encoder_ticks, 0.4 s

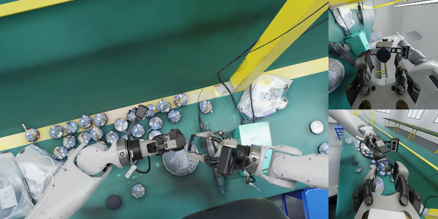R joints -41 -18 -6 -121 -54 7 -26, 300 -64 226, 48 87 -9, 87 -46 17, 45. L joints 50 -53 -21 -85 -41 -33 -42, 316 -36 225, -4 -100 7, -16 8 98, 59. Camera 235 35 1176, 18 -5 -98, -24 -97 0
1583,1846,1984,669,1434,2131,1752,45,2620,1447,1811,1078,1581,1673,1565,59

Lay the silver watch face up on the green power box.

1583,1846,1984,669,1434,2131,1752,29,2629,1434,1817,1069,1595,1678,1586,60
